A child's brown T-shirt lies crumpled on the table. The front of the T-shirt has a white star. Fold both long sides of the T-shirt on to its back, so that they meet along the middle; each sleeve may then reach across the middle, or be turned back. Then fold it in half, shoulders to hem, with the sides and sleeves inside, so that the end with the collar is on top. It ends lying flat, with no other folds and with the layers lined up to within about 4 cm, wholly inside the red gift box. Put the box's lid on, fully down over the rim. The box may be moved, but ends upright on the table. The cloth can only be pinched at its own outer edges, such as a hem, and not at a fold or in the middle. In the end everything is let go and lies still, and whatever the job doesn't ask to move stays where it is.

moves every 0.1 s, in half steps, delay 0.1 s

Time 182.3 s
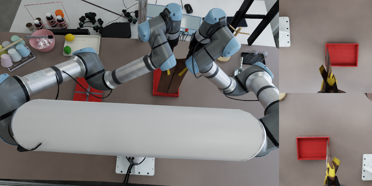C567 R579731402491600500495500400011 L552731404509600499505500600011

hold
hold
hold
hold
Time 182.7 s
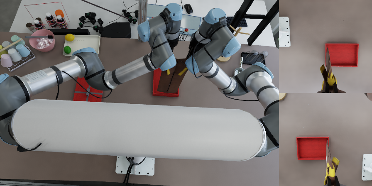C567 R579731402491600500495500400011 L552731404509600499505500600011

hold
hold
hold
hold
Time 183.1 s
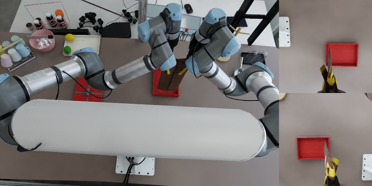C567 R579731402491600500495500400011 L552731404509600499505500600011

hold
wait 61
R498504500 L500506498
R498508500 L500510498
R496522500 L498524498
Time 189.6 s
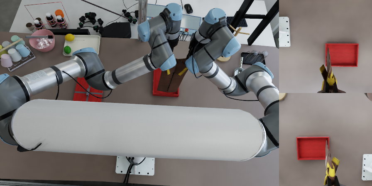C567 R579731402491600500495500400010 L552731404509600499505501600011

R494536499 L496536496
R492550497 L494550497
R490562497 L492560497
R490568503 L492566503
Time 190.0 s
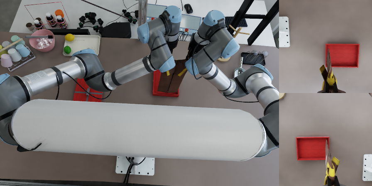C567 R579736402491600500495500400010 L551736403509600499505501600011

R489572511 L493572511
R493576533 L495574533502498500490
R495580553 L499578552
R500588578502500500490 L502586578
